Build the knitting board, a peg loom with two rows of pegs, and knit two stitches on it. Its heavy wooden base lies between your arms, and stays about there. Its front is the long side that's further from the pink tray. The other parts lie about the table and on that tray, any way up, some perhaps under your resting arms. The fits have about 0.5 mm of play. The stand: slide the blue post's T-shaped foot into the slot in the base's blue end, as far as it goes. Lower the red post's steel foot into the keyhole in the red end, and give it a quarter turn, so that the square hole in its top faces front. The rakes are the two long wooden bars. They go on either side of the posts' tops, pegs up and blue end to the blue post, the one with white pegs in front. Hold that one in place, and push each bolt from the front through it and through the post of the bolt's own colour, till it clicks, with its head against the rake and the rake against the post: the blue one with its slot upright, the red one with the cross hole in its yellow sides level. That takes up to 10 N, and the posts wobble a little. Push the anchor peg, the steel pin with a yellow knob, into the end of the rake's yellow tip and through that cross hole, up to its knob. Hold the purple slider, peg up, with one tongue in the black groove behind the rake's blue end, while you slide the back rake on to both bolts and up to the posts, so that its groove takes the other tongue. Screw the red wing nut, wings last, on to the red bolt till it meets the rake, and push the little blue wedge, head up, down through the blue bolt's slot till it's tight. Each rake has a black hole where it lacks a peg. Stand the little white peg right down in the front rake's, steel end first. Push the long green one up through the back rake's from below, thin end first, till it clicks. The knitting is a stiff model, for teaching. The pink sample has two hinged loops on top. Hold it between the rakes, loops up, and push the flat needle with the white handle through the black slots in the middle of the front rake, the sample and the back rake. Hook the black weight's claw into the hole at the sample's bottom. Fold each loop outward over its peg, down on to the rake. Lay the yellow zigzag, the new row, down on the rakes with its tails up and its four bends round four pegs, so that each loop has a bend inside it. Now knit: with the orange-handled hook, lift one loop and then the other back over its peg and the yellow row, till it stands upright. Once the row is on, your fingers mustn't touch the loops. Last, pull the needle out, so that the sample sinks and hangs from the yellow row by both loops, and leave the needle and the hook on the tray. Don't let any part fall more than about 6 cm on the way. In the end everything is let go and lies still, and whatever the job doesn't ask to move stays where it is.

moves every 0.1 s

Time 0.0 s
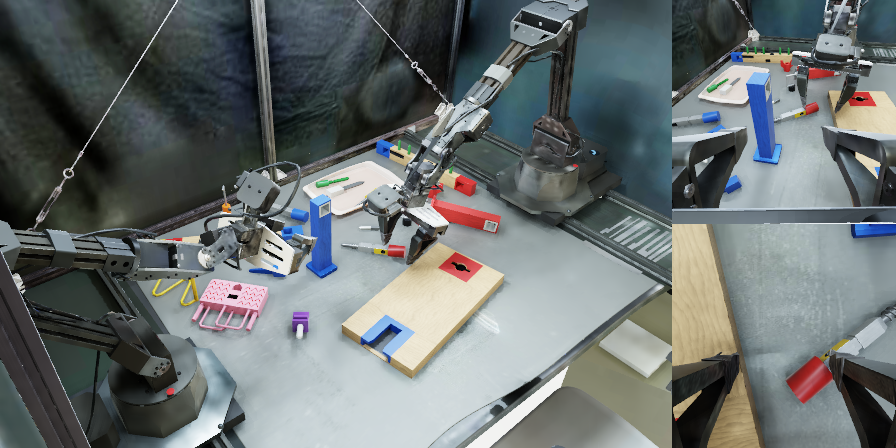C537 R531685466472595485559505419063 L485651441558533575421498562063

R501485499 L500485499502500494494
R502471499 L500470498504500489494
R503449498498500502500 L502464499500499484500
R503434497497500504500 L505463499496499482500
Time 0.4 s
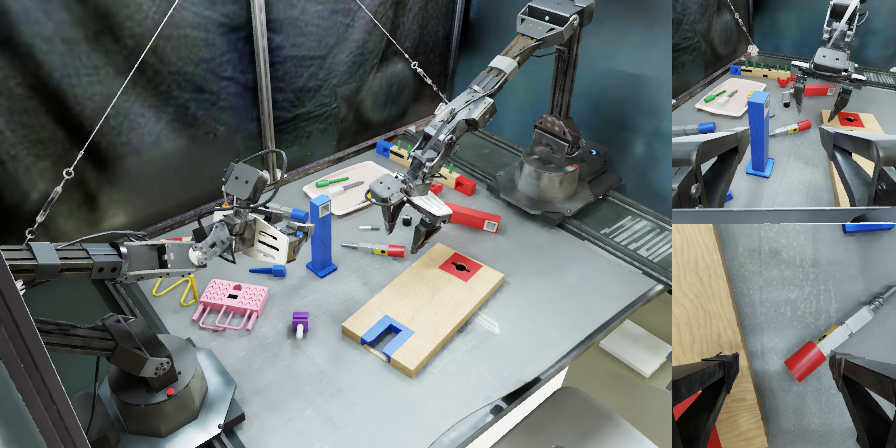C537 R533677468474596487558505419063 L485643440561525575421509561058

R506436499497500504500 L507465500495499483500
R509443500497499503500 L508471500494500486500
R511449500497498503500 L508475500493500487500
R507463497497498503500 L505482501496500491500
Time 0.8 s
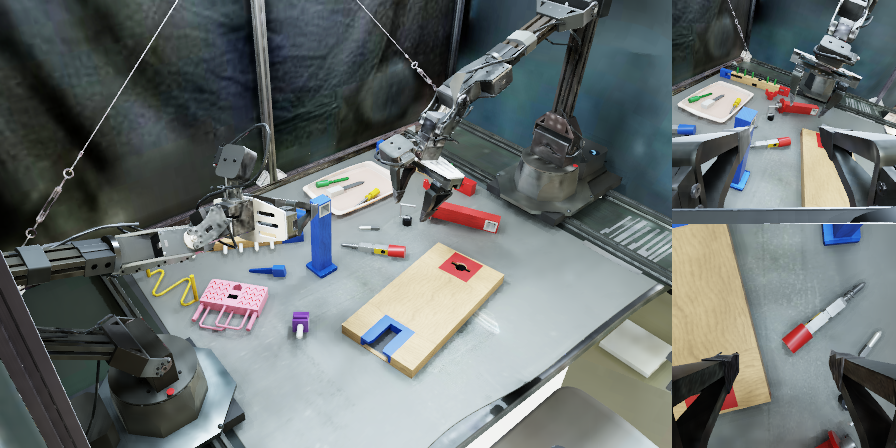C537 R536661470472595486557504418063 L487636440564521574424528558058

R509464498497498503500 L506482501495500492500
R512461500498498503500 L507480501494501491500
R515455502498498503500 L508478501492500489500
R510465499497498503500 L506483501495500493500
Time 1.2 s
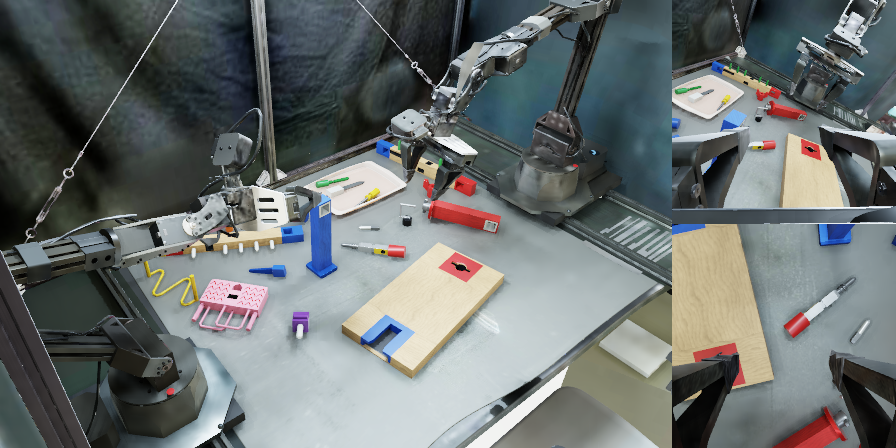C537 R541650472471595485558504418063 L489632439566521572427541555058

R512467501497498503500 L506483501495501493500
R516463504497499503500 L507481501493501492500
R519458506497499503500 L507479502491500490500
R513468502497498502500 L505484501494500493500
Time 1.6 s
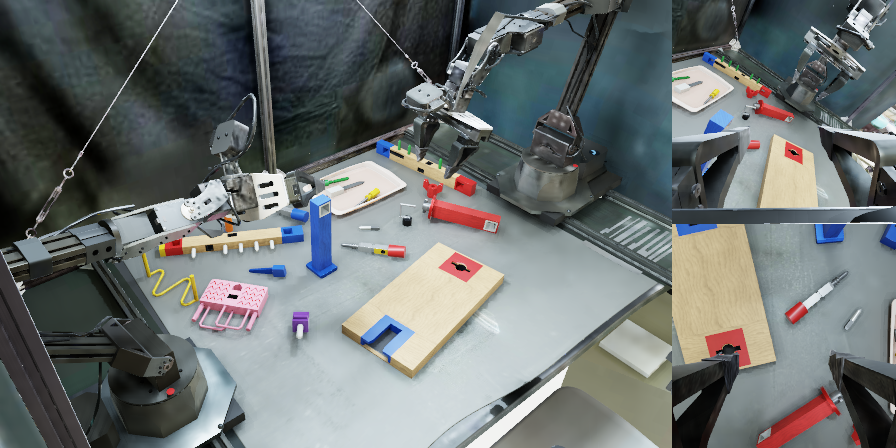C537 R546640475470594483558504418063 L491627439568521570432552551058

R515471503498498502500 L506485501493500494500
R519468506498498502500 L507483501491500493500
R523463509497498503500 L508481502490500493500
R516473505497498502500 L506487502494501497500
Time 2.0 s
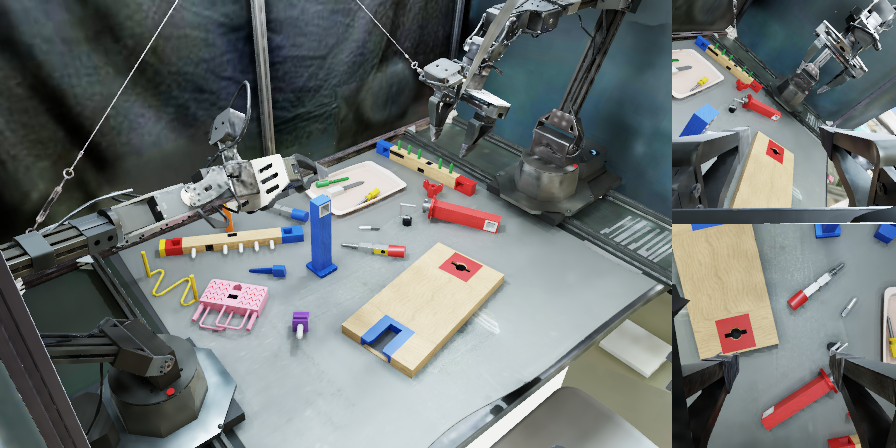C537 R553632479469593482558503418063 L493623439570523567437565543058

R518475506497498502500 L506487502495501497500
R522473509498498502500 L506485502492500495500
R527470512498498502500 L507483502489500494500
R519478507498498501500 L505487503494501497500
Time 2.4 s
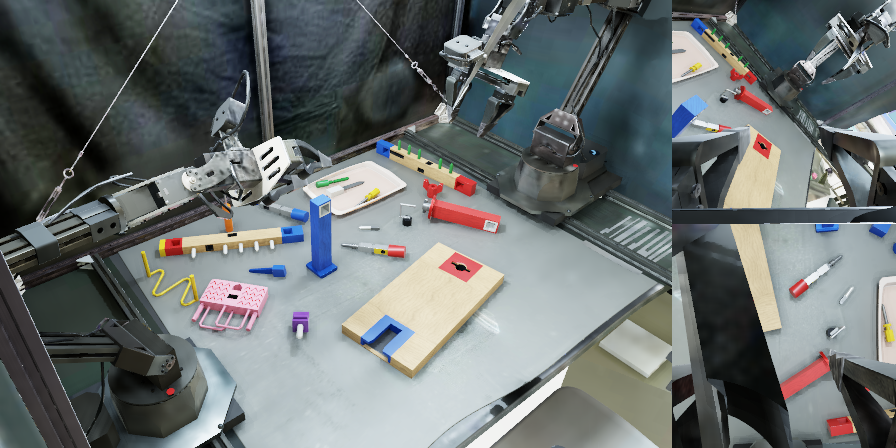C537 R560624483468593480558502419063 L494620439572527564441573536058

R520481508498498501500 L505487503494501497500
R524480511498498502500 L506485503491500495500
R530478515497497502500 L508484503488500494500
R522486510498497501500 L505488503493500497500
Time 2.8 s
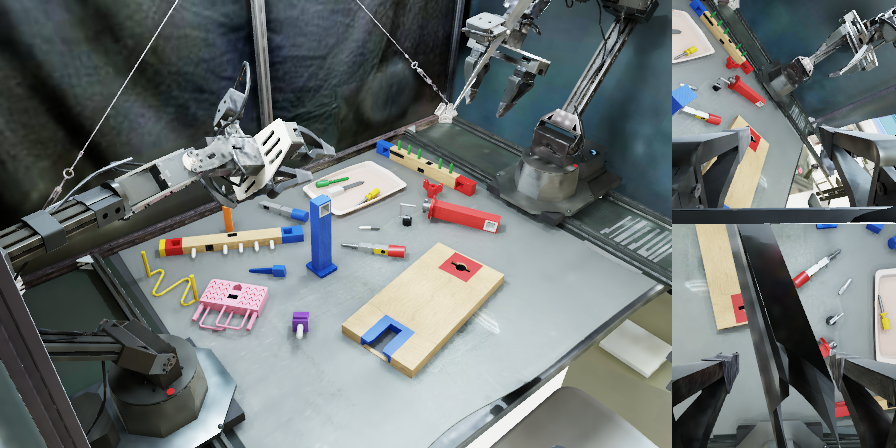C537 R569617488466591477559501419063 L496617439573530561446580526058

R523493511 L505488503492500497500
R527496515499498500500 L505486503490500497500
R531495518 L506485504488500497500
R530507517 L506485505485500497500
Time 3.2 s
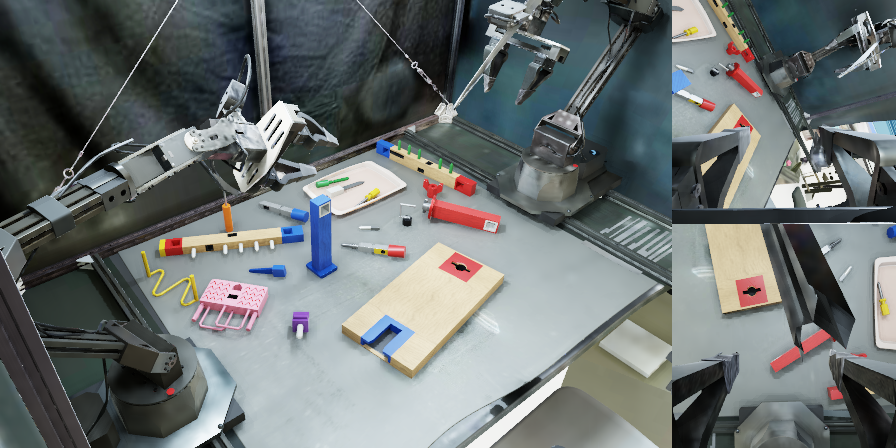C537 R578615495465590475560501420063 L497614440574536556449585513058

R528520516499497499500 L506483507483499496500
R518518509 L504487505489500498500
R506510502 L504488506488499499500
R500505498 L504487507484499499500
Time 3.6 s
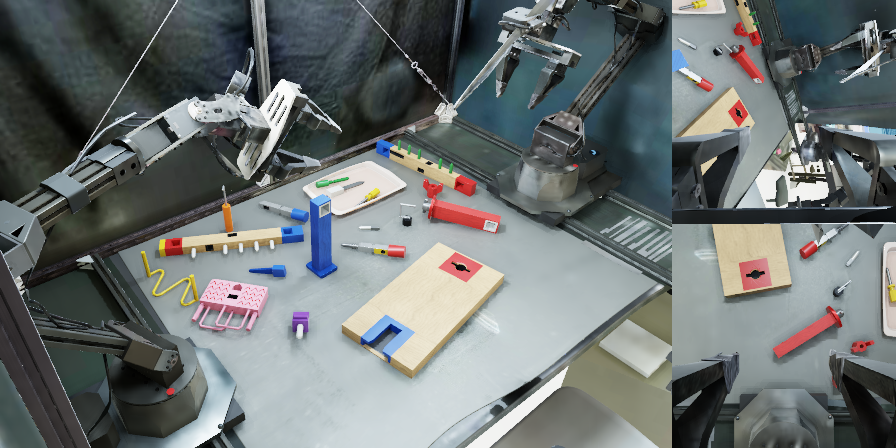C537 R585619498466590473561499421063 L499611441575544549451587496058

R499503497 L503488510481498500500
R498502497 L501488512481498501500
R498502497 L499490514481497502500
R498501497 L499492514480497503500
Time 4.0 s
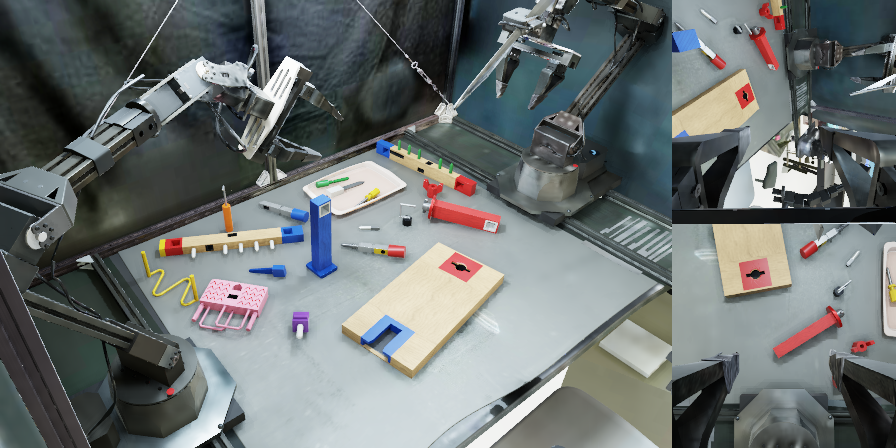C537 R585619498466590473561499421063 L499609445572557539451582471058

R498502497 L497495515481497504500
R498501497 L495497517481498505500
R498502497 L492499519482498506500
R498502497 L491502520482498507500
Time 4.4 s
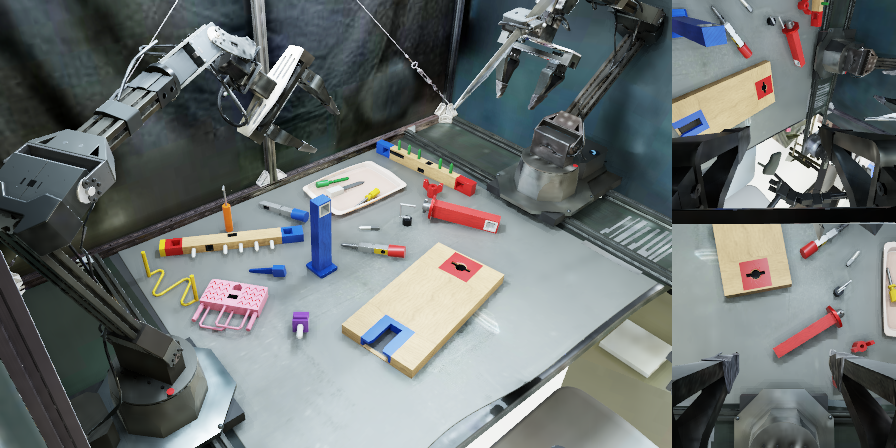C537 R585619498466590473561499421063 L497611452566571525447568449058

R498502497 L490506521482498509500
R498502497 L489509522483499509500
R498502497 L487514524483500510500
R498502497 L486518525483500510500
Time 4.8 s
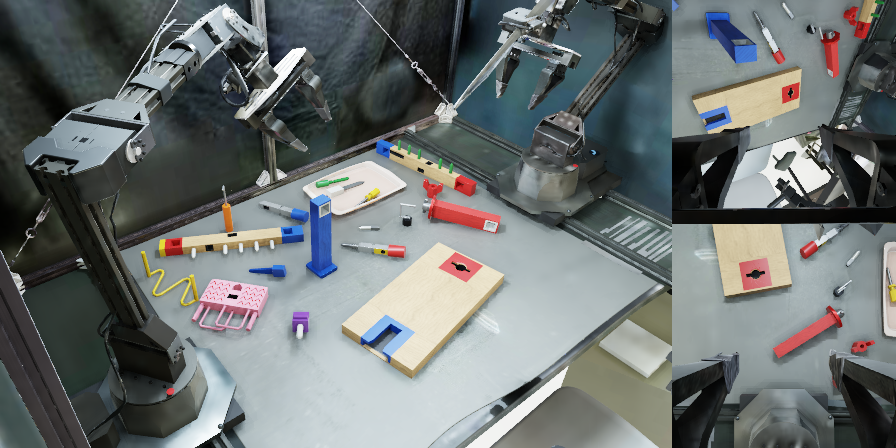C537 R585619498466590473561499421063 L493618460556582507441546434058

R498502497 L491509516490500507500
R498502498 L492512514492501506500
R498502497 L492517516491503506500
R498502497 L491519516490503506500
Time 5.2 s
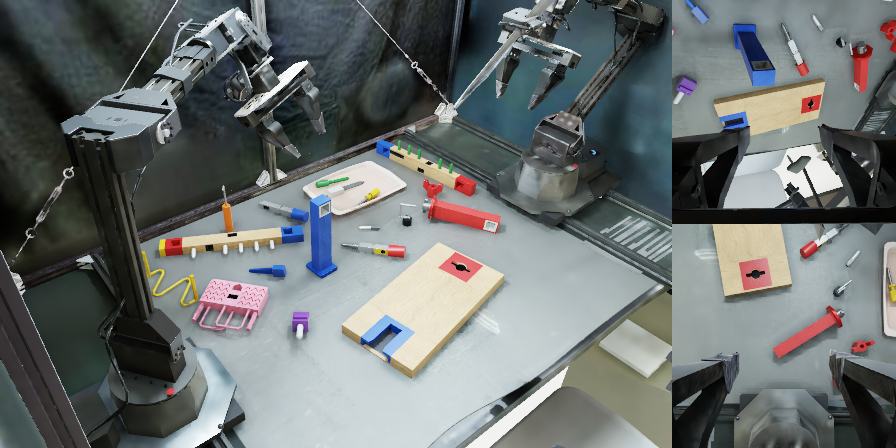C537 R585619498466590473561499421063 L489626466549587493436530429058

R498501497 L492521514491503506500
R498502498 L493524513492504505500
R498501497 L494528514492505505500
R499502497 L496516509495504503500
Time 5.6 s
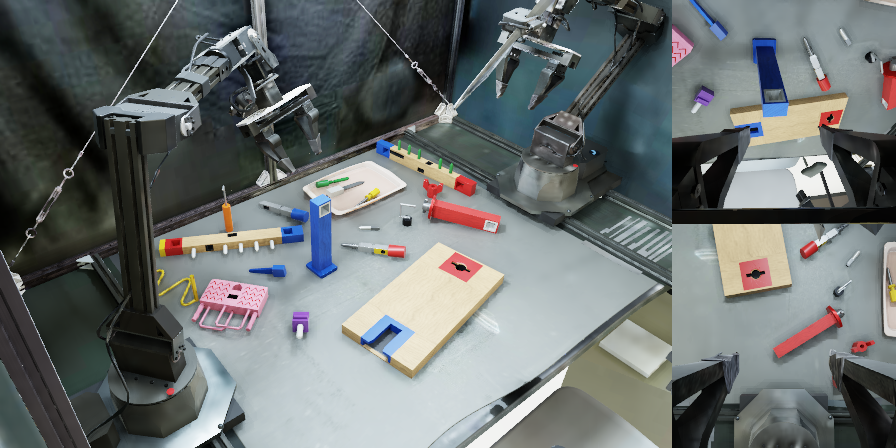C537 R585619498466590473561499421063 L487638471542589480432516429058

R498502497 L498516506497503502500
R498502498 L500522505496504502500
R498502498 L500530505495505503500
R498502497 L500518504497504502500
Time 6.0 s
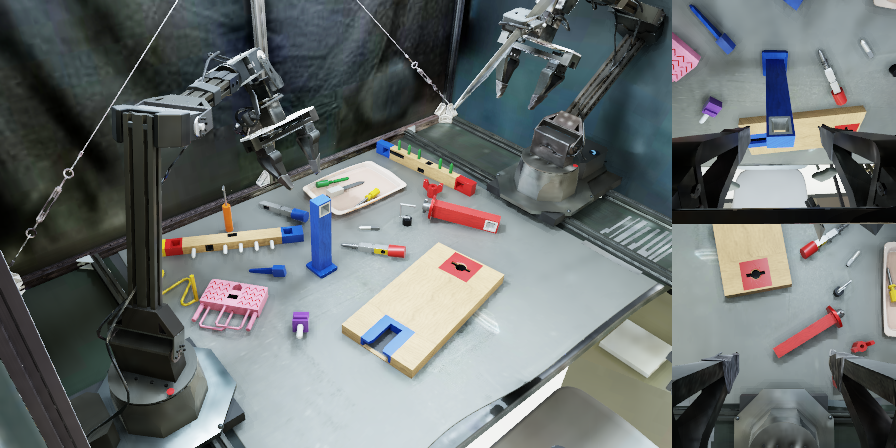C537 R585619498466590473561499421063 L486649473537588471428507431058

R498501497 L503517500498503501500
R498502497 L506521498498503500500
R498502497 L507531495497504501500
R498501497 L506519495498503501500
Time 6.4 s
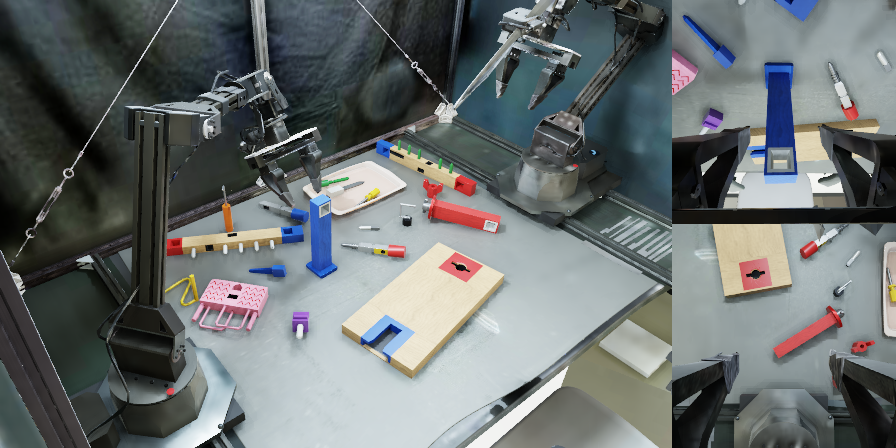C537 R585619498466590473561499421063 L487659473535587466427503432058

R498502498 L507516492499503501500
R498502498 L507516490
R498502498 L507518490500502500500
R498501497 L507514491500502500500
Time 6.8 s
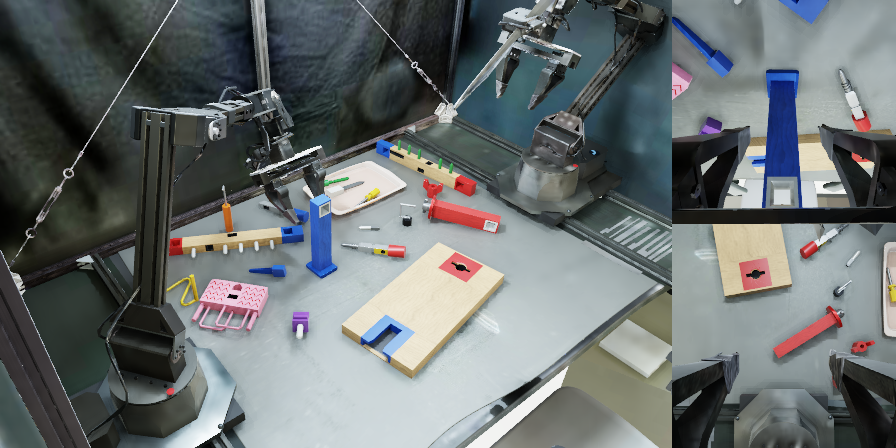C537 R585619498466590473561499421063 L488668471534587464426501433058

R498501497 L506509491
R498502497 L506505491
R498502497 L506502492
R498501497 L506501492
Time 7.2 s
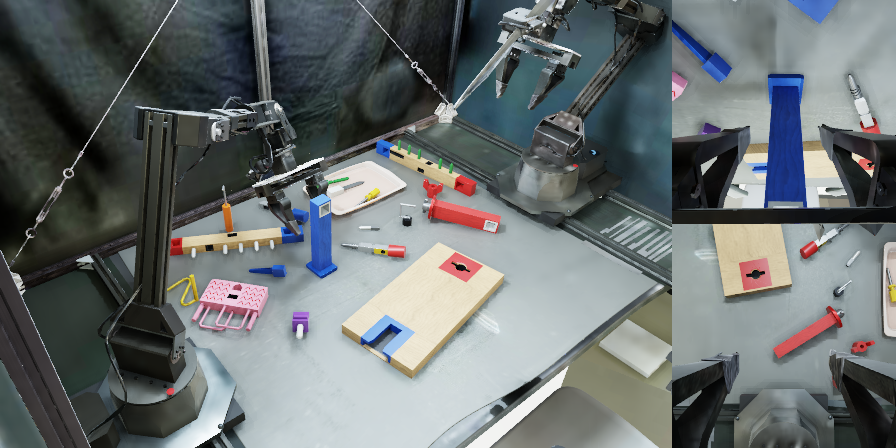C537 R585619498466590473561499421063 L489672469533587463426500433058

R498502497 L505499493500501500500
R498502497 L505500493
R498501497 L505500493
R498502498 L505498494
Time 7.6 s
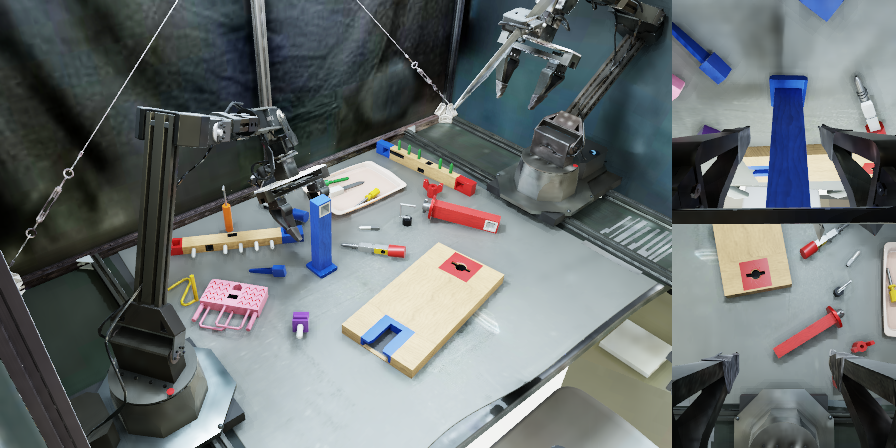C537 R585619498466590473561499421063 L489675467533587462426499433058

R498502498 L505496496
R498502497 L504494497
R498502497 L504493497
R498501497 L504493497
R498502498 L504492497
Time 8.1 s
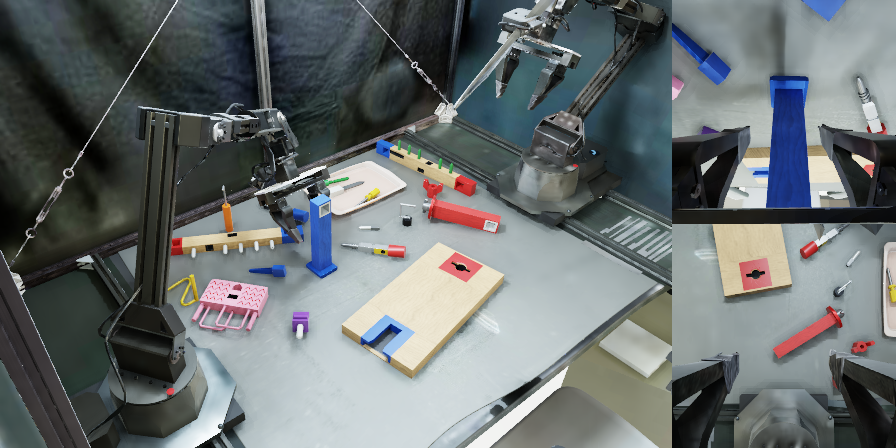C537 R584620498466590473561499421063 L490675467532587462426499433058

R498501498 L504492497
L504492497
L504492498
L504492498
L504492497
L504492497
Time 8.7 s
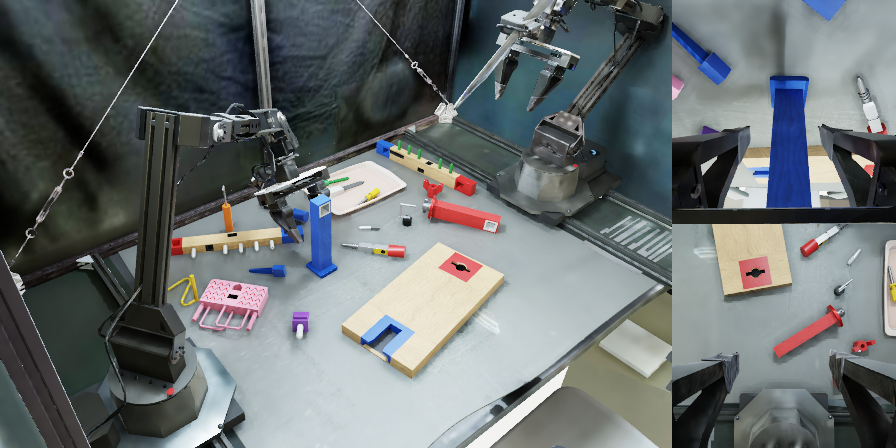C537 R584620498467591473561499421063 L490675467532587462426499433058

L503492498
L503492499
L502493499
L501493500
L501493500
L502493499
L501493500
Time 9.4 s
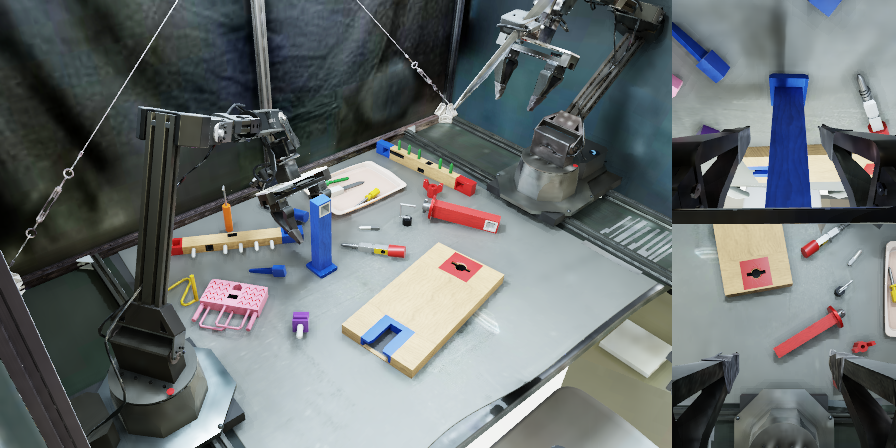C537 R584620498467590473562499421063 L490675466532587462425498434058

L501493500
L501493500
L501493500
L501493500
L502494500
L501496500
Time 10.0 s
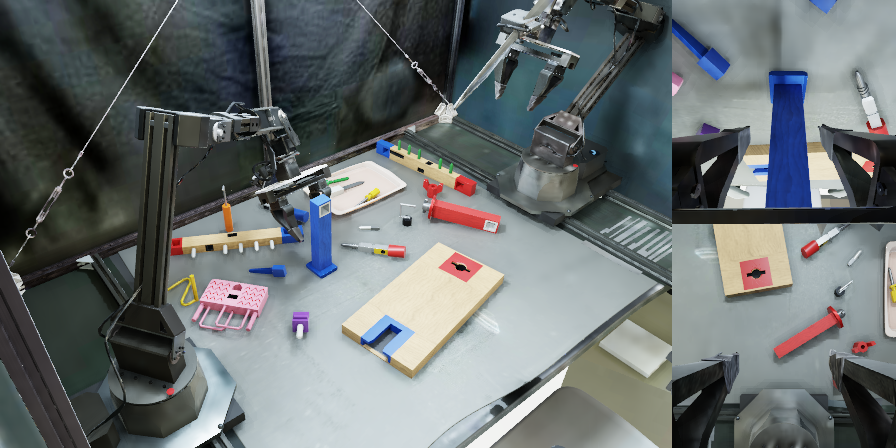C537 R584620498467590473562499421063 L490674466533587462425499434058

L501498500
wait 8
L502505497
L506511494
L505510496
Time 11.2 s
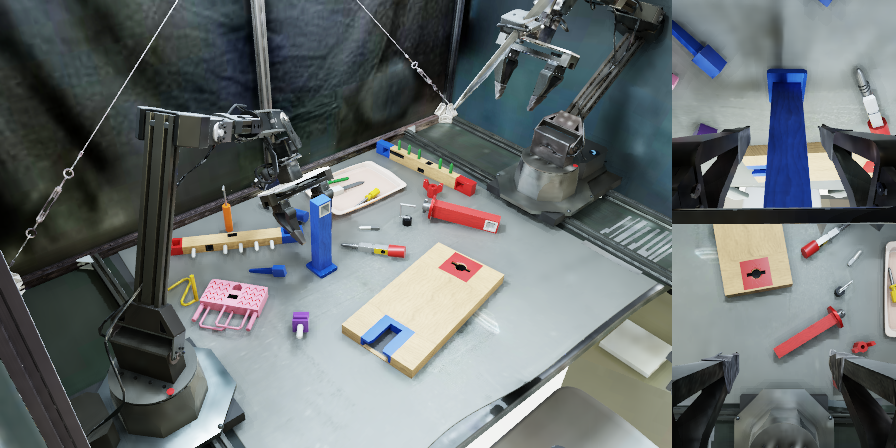C537 R584620498467590473562499421063 L492675465533587463425500434058

L504511495
L502511495
L502513495
L502511496
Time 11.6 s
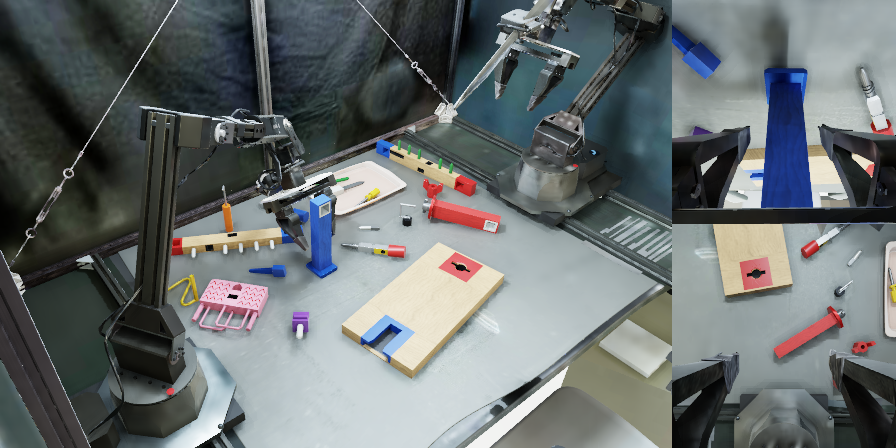C537 R584620498467590473562499421063 L493678464533587463425501434058

L502511496
L502512496
L502513495
L502513494
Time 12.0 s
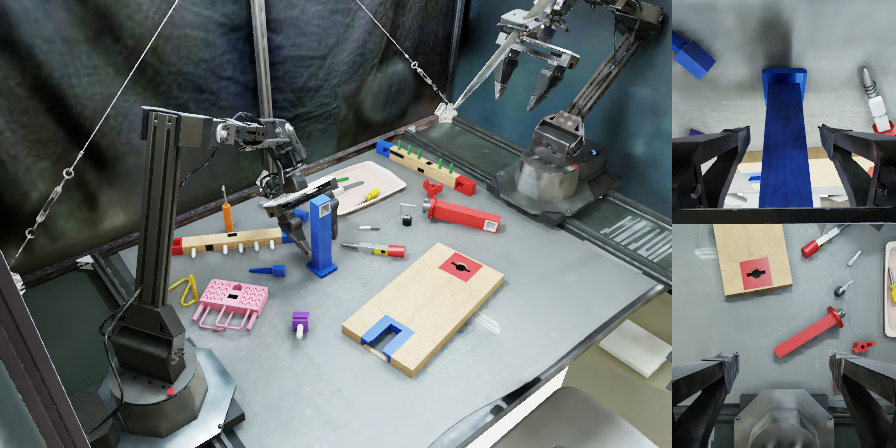C537 R584620498467590473562499421063 L494679463533587464425501434058

L501511496
L500509497
L499509498
L499508498
L499507498
L499506498
L499507498
L499507498
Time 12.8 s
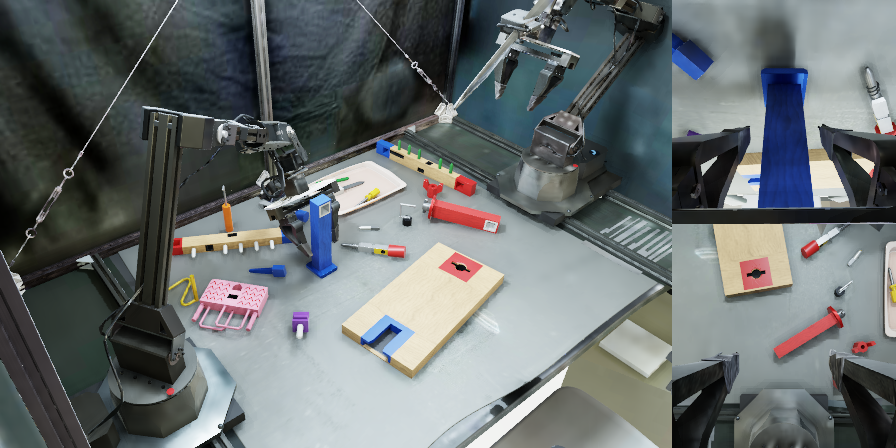C537 R584620498467590473562499421063 L494681463533587464425501434058

L499507498
L499505498
L500503499
L499502499
L499502499
L500502499
L499502500
L499502499
L499502499
L499502500
L500502500
L499502499
L499502500
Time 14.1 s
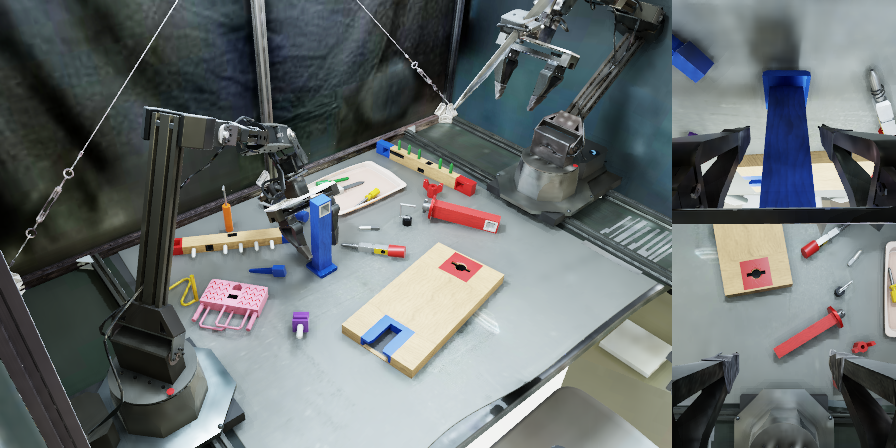C537 R584620498467590473562499421063 L494682462533587463425500434058

L499502500500500500460
L499503500500500500460
L500502499500500500460
L499502500500499500469
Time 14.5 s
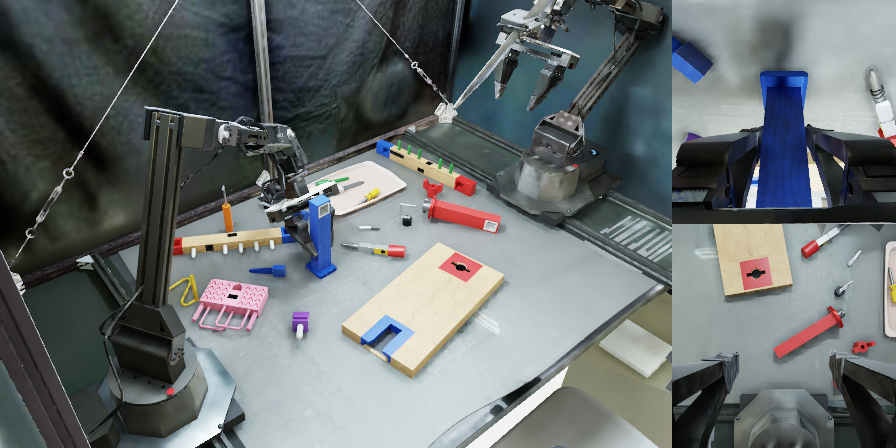C537 R584620498467590473562499421063 L494682462533587463425500434032

L499502500500500500469
L499501500500500500469
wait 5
L499489500
L499476500
L504460494
L511447491502499499490
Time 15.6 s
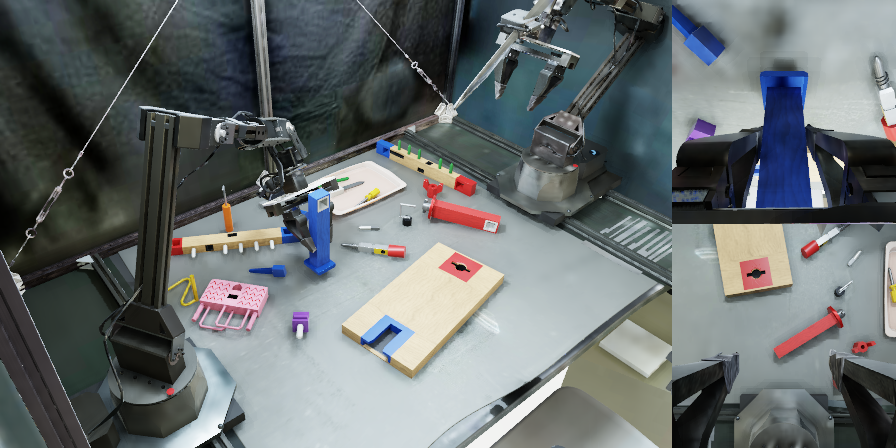C537 R584620498467590473562499421063 L494675460532586461425498434032

L518453482503499499490
L522465474503499499490
L523475468
L516483477
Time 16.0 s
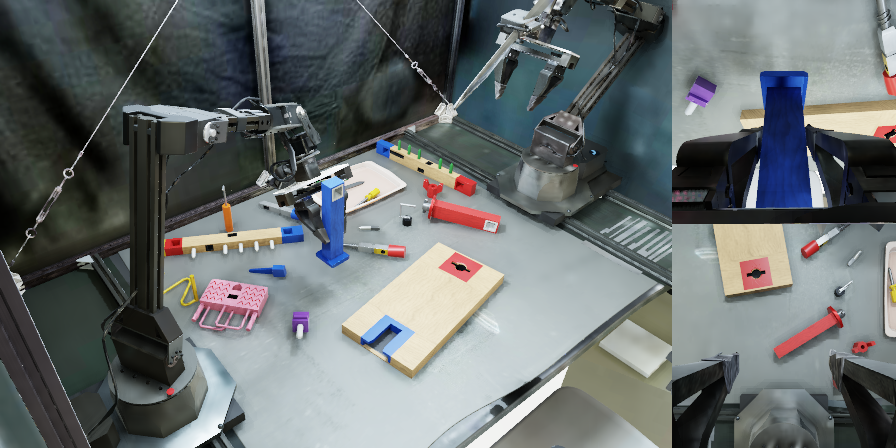C537 R584620498467590473562499421063 L501665451533587463425500434032

L514488476501498499490
L514491470501497499490
L517490465
L514491472
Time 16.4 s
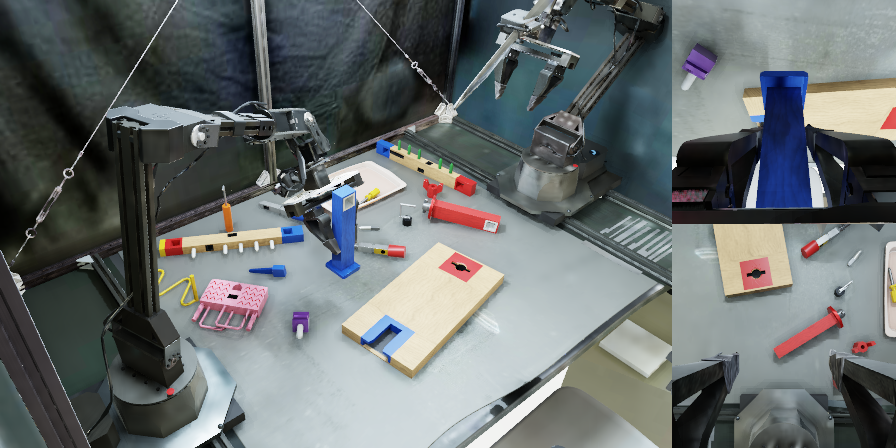C537 R584620498467590473562499421063 L506663441533587464426501432032

L512495471500499499490
L510498468500497499490
L512498463500497499490
L510497471
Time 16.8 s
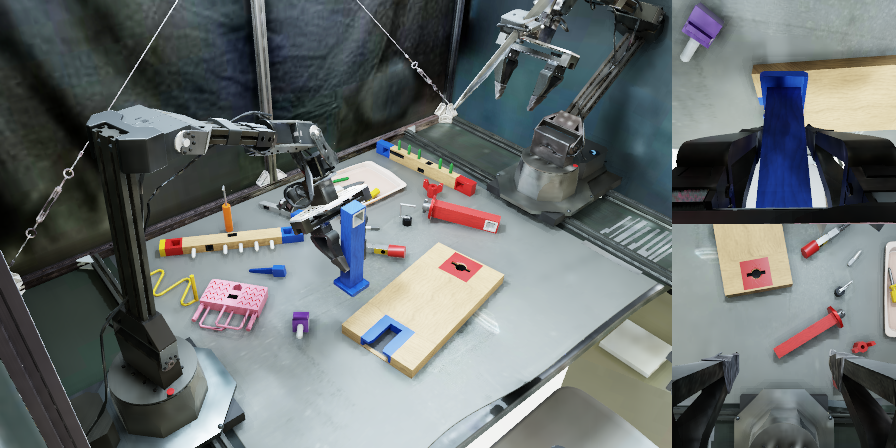C537 R584620498467590473562499421063 L509663429534587465428501431032

L508500471
L505504468500497499490
L506506462499497499490
L506503472
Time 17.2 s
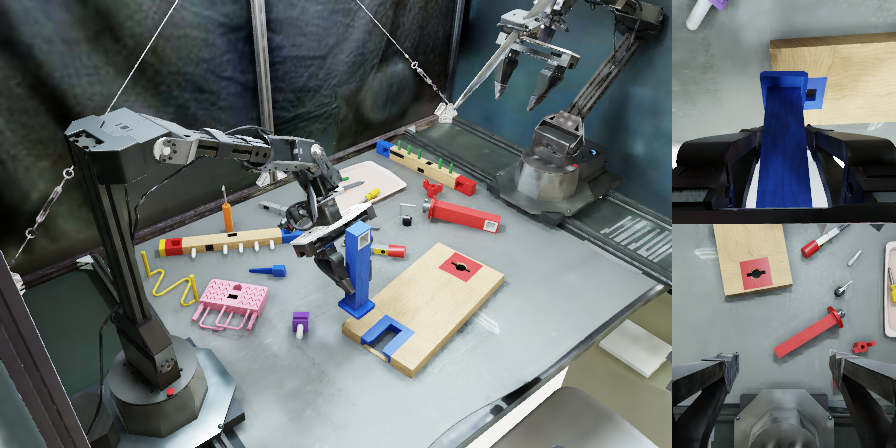C537 R584620498467590473562499421063 L511665418536587465429501430032

L503506472499498500490
L501511469499496500490
L501513465500497500490
L502508476
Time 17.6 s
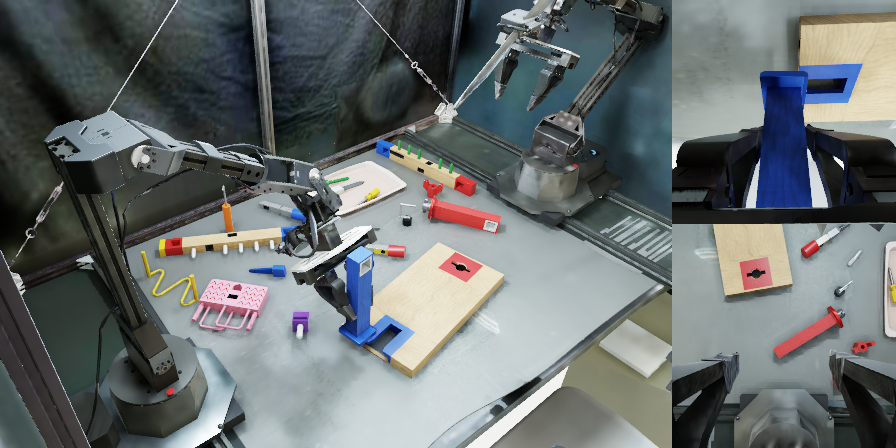C537 R584620498467590473562499421063 L511669407536587466431501428032

L501511482499498500490
L500514485499497500490
L500515484499497501490
L501512485
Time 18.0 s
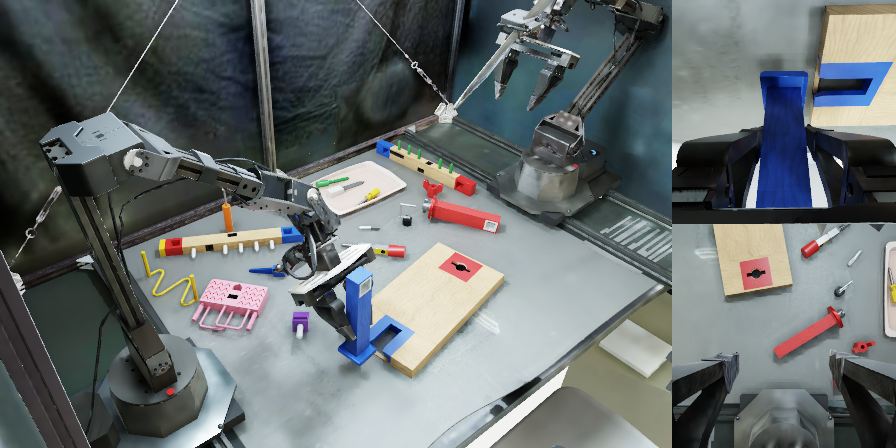C537 R584620498467590473562499421063 L510673402537587467432501427032

L501508491
L502508496
L503508499
L503510500
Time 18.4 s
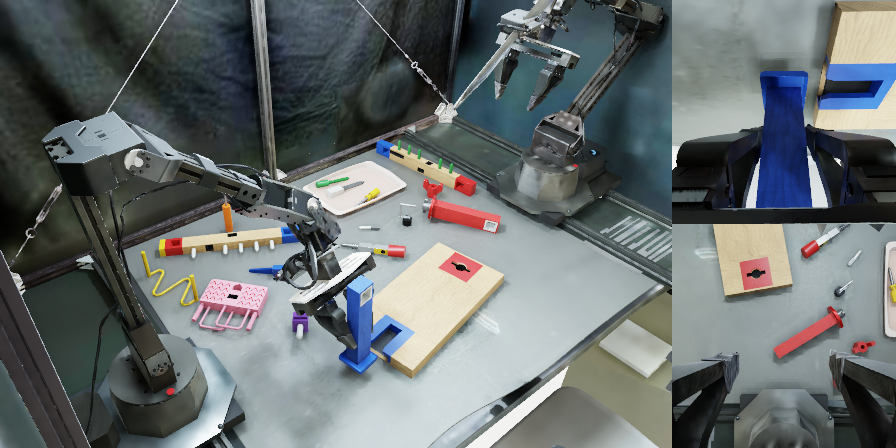C537 R584620498467590473562499421063 L511676400537587468433501426032

L503510500
L502510499499499501490
L503511499
L502509499
